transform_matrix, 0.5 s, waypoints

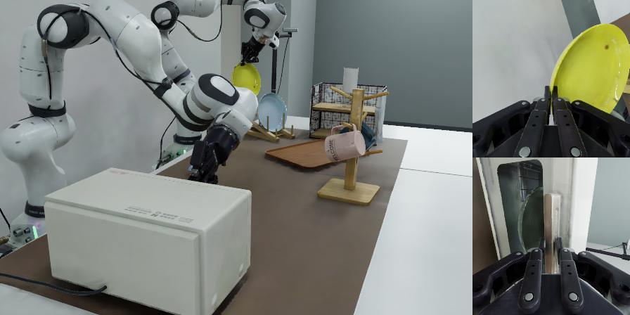R 534 -503 177, -1 -91 -42, -1 -42 91, 19. L 141 721 322, -63 27 -72, 65 -31 -69, 6. Camera 999 -1325 537, -38 87 -30, 92 40 0
right matrix: 1.000 -0.006 -0.008 0.534 -0.010 -0.422 -0.907 -0.503 0.002 0.907 -0.422 0.177; gripper: 0.019
left matrix: 0.413 0.654 -0.634 0.141 0.910 -0.312 0.272 0.721 -0.020 -0.690 -0.724 0.322; gripper: 0.006

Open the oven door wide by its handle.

right gripper: 0.000
left matrix: 0.420 0.627 -0.656 0.139 0.908 -0.293 0.301 0.725 -0.004 -0.722 -0.692 0.342; gripper: 0.000
